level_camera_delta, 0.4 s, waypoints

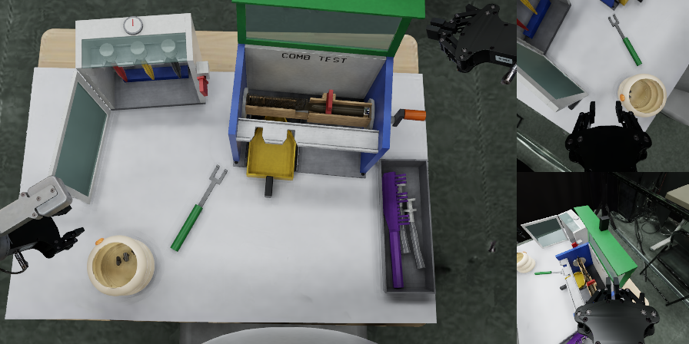R 234 635 331, -73 49 48, 55 0 84, 5. L -309 857 106, 40 86 30, 54 4 -84, 35. Camera 1036, 0 98 22, 100 0 0

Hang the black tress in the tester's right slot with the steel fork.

R500500500500500500499 L644572528489458494501
